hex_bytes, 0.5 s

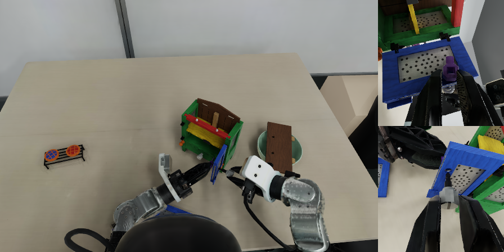R 119 534 282, -69 50 53, 46 -26 85, 17. L 58 536 308, 83 -24 50, -13 -96 -23, 14. Camera 671, 2 78 63, 100 -2 0

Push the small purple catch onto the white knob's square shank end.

81880282A7F17F8801FFF7DC7FC821800800800FFF
